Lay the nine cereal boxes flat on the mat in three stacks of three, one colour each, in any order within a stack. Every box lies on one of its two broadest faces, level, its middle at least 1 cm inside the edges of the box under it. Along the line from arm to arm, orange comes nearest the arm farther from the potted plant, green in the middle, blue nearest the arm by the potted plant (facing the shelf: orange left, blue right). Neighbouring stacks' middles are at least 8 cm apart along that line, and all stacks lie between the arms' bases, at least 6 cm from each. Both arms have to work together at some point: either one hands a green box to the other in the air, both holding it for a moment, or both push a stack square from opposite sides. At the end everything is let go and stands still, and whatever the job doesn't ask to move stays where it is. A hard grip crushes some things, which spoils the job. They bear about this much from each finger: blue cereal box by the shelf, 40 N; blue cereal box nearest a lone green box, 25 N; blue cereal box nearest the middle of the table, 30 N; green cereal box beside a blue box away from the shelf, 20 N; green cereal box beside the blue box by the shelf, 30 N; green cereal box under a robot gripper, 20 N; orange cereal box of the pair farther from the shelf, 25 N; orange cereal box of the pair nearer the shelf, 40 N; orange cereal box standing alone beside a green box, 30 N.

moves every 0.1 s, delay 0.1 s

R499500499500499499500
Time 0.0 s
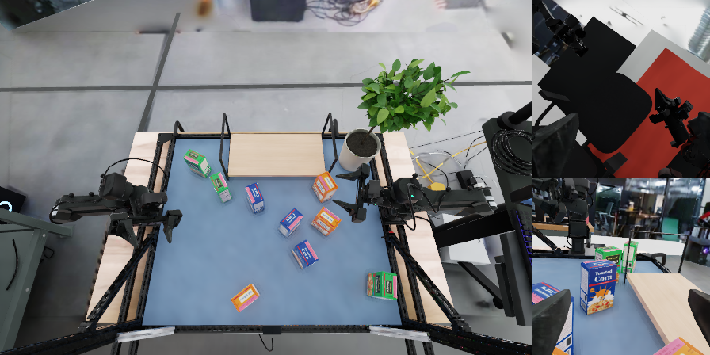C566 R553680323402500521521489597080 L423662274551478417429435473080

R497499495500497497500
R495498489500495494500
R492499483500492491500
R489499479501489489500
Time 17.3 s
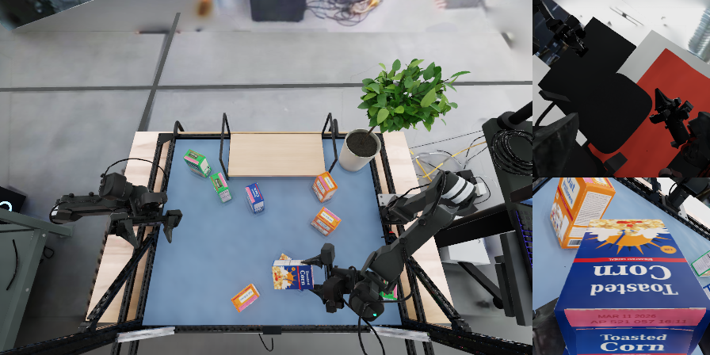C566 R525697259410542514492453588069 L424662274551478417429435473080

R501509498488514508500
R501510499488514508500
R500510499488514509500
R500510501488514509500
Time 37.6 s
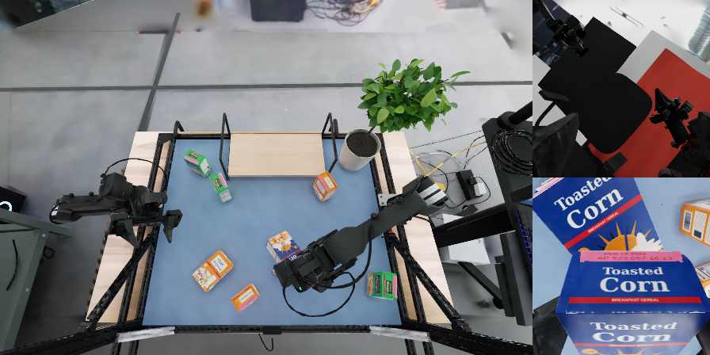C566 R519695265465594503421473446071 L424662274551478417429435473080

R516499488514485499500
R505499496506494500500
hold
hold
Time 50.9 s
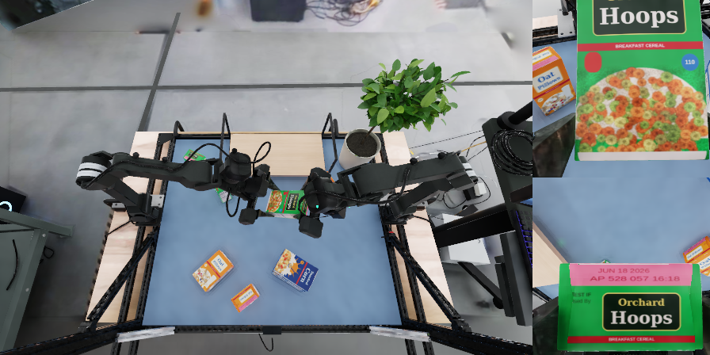C566 R520670304448584514474500403071 L506680308582553480475502403080

L502500499
L503500499
L503501499
L503500499
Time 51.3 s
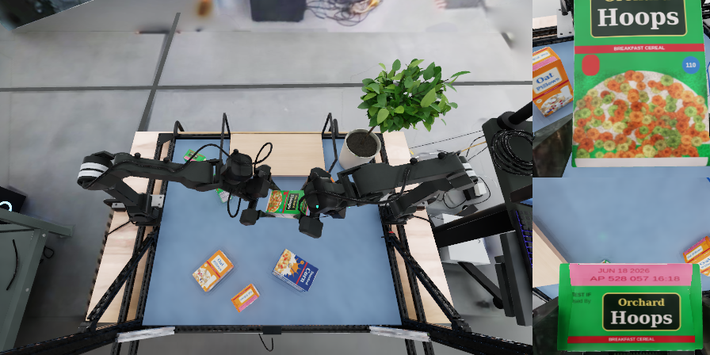C566 R520670304448584514474500403071 L507680308582553480475502403080

L503501499
L502501500
L502499500500500499495
L501500500500500500495
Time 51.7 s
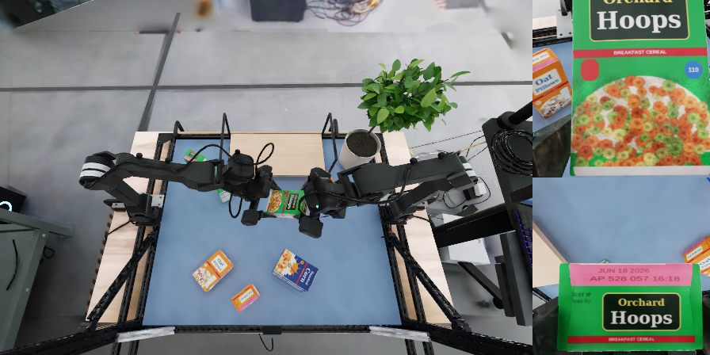C566 R520670304448584514474500403071 L508680308582553480475502403079

L501500499500500500491
L500501500500500500491
L500501500500500500492
L500501500500500500494
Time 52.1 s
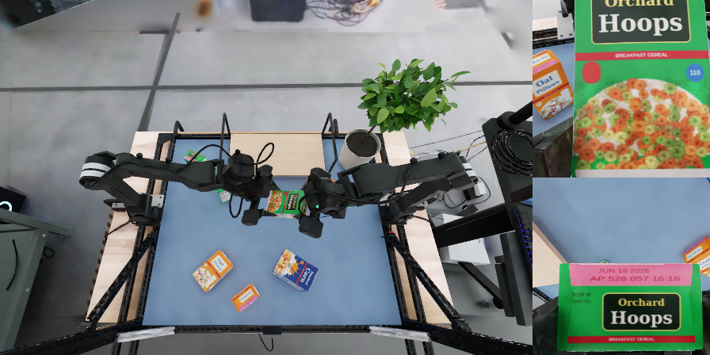C566 R520670304448584514474500403071 L508680308582553480476502403070

L500501500500500500495
L500501500500500500495
L500501500500500501506
hold
hold
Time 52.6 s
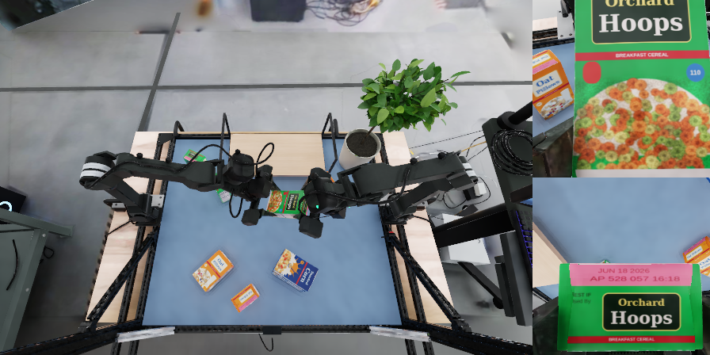C566 R520670304448584514474500403071 L508680308582553480476502403070

hold
hold
R500500500500500500514
R500500500500500500509
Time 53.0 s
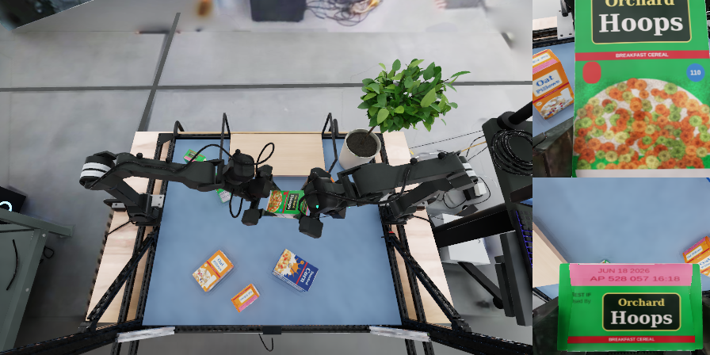C566 R520670304448584514474500403072 L508680308582553480475502403070

R510493497500500500507
R519486495
R533476492
R541471490
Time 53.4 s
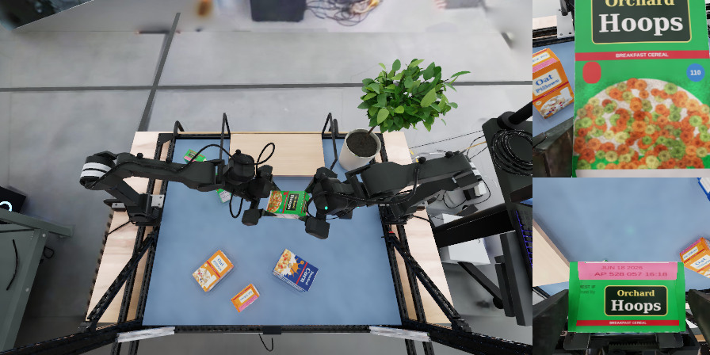C566 R525666303448584514475500403079 L508680308582554480475502403070

R547467494499500503500
R547468499499500506500
R547468502498500507500
R547469501498500507500
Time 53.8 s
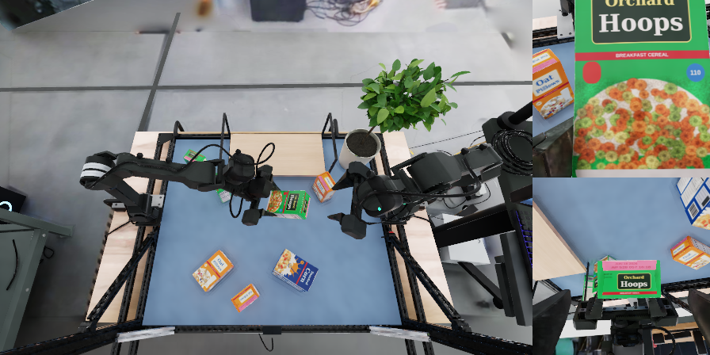C566 R544652301443581513475498403079 L508680308582554480475502403070

R529481501499501504500
R509494501
hold
hold
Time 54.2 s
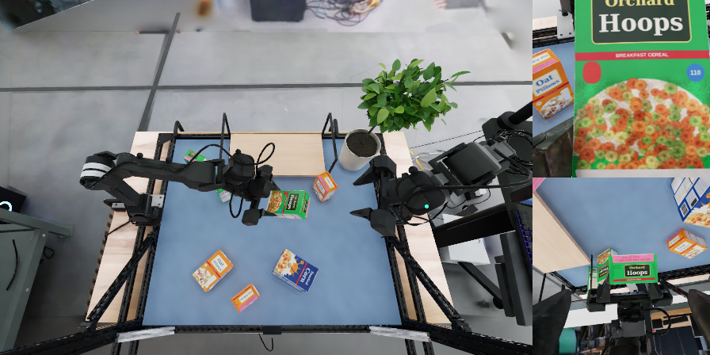C566 R553646301439578512474495404079 L508680308582554480475502403070

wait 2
L497511497502502503500
L490537492507508510500
L477568485513515519500
L464586481516521525500
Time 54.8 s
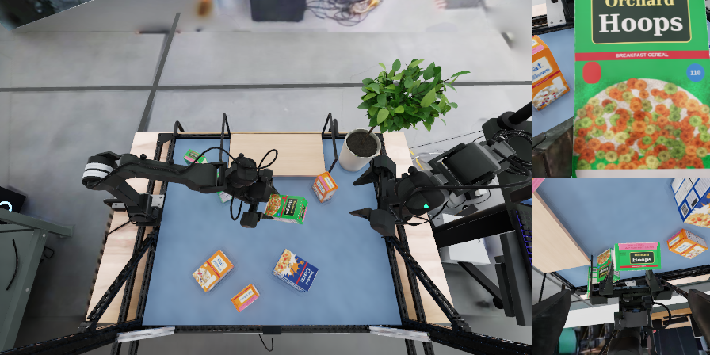C566 R553646301439578513474495404079 L505689306576562478468505405070

L456584481515523525500
L457567485511521521500
L469542491506514514500
L486517496502506506500
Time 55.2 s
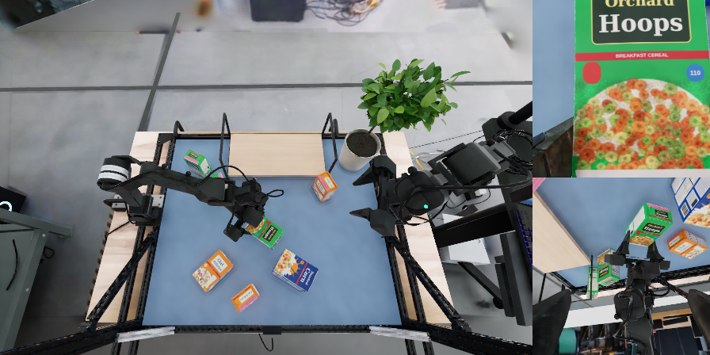C566 R553646301439578513474495404079 L488718299545585473440507420070

L497503499
L500500500
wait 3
L501505497502506506500
L504510495504512511500
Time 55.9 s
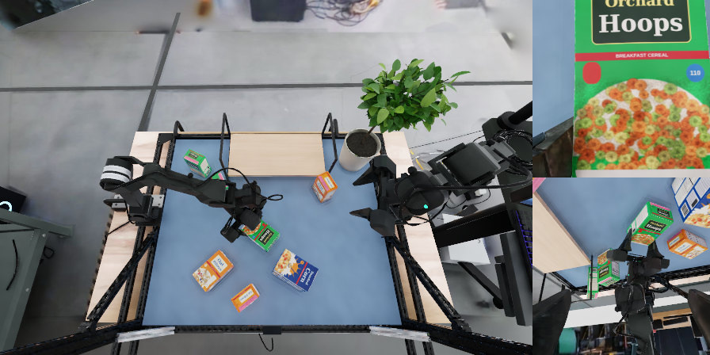C566 R553646301439578513474495404079 L487720299540587473437505423070

L504511496503509507500
L501512498501503502500
L500509499
L499507500
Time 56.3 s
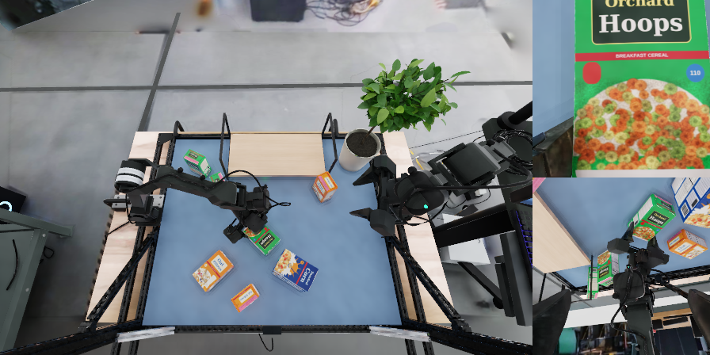C566 R553646301439578513474495404079 L487724298530591472429502429070

L500503501500500500514
L500503501500500501510
L499480500500500501507
L498456500
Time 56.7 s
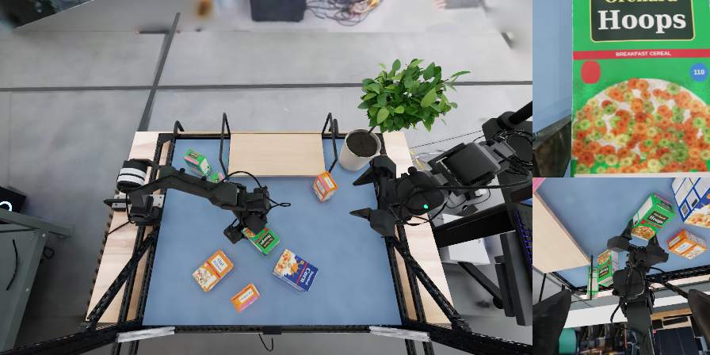C566 R553646301439578513474495404079 L487725298530591471429501429078

L500454500502493496500
L500466501503486492500
L500484500503489494500
L500495500501496498500
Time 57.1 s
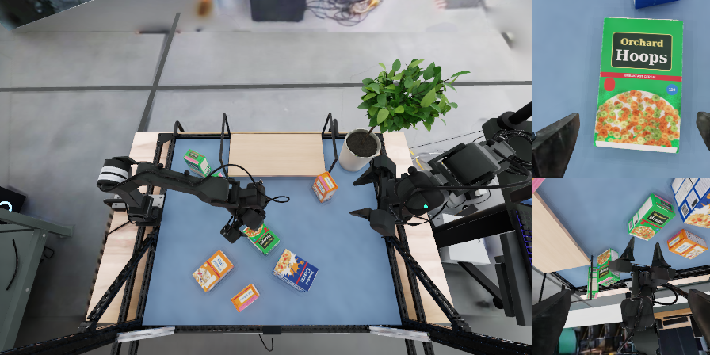C566 R553646301439578513474495404079 L487710298538590478437507422079

hold
hold
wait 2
L506499502500498499500
L522497509501492496500
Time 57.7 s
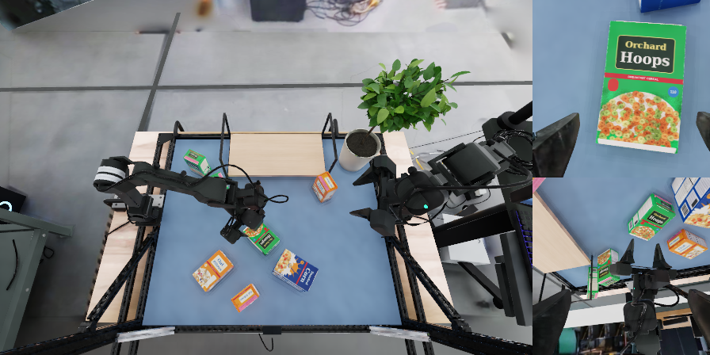C566 R553646301439578513474495404079 L488709298539589479439508421079

L545494518502483490500
L564489528502475485500
L574485536500470480500
L578481542497466477500
